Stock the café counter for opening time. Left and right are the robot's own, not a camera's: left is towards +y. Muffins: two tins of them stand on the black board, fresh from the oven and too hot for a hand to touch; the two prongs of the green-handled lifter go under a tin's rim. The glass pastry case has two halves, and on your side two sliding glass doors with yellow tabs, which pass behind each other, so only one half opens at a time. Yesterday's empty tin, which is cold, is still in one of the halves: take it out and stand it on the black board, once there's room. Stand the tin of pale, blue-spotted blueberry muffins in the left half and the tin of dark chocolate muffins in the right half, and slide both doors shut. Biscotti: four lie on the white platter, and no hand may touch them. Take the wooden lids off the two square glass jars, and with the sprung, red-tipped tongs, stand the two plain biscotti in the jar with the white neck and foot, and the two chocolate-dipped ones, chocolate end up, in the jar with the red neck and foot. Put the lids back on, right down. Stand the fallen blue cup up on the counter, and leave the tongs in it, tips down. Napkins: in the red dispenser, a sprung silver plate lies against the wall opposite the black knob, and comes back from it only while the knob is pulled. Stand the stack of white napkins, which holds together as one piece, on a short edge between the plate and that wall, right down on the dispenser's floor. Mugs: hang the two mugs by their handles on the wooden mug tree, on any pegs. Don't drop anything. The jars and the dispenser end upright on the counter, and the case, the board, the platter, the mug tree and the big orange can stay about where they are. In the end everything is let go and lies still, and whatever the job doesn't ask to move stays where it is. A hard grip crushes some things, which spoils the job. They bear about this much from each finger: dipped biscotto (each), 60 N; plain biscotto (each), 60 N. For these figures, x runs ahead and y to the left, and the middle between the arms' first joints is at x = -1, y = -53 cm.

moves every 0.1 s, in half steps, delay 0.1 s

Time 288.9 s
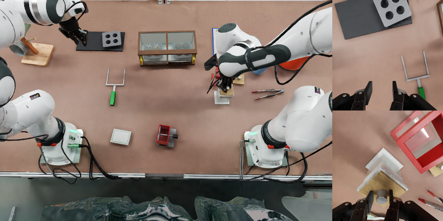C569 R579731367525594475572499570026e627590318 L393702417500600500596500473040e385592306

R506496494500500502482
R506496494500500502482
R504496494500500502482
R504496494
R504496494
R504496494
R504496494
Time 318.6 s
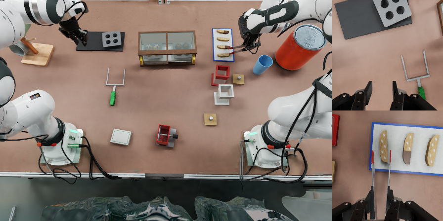C569 R615740440493600499495500600034e633600349 L393702417500600500596500473040e385592306

R490540508
R490544512502498502500
R492542514
R496538516
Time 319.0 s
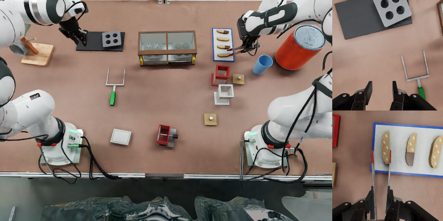C569 R613742439493600499495501600034e633601349 L393702417500600500596500473040e385592306

R500532516
R500526518
R500524518
R502524518
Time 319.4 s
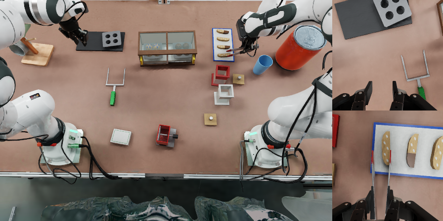C569 R613743439493600499495501600034e633601350 L393702417500600500596500473040e385592306

R500522516
R500518514
R498510512
R498502510
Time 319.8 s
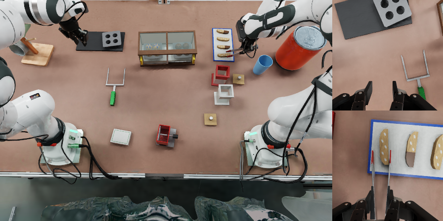C569 R614746440492600500494500600034e634603352 L393702417500600500596500473040e385592306

R498496504
R500500500
R502506496
R502510494
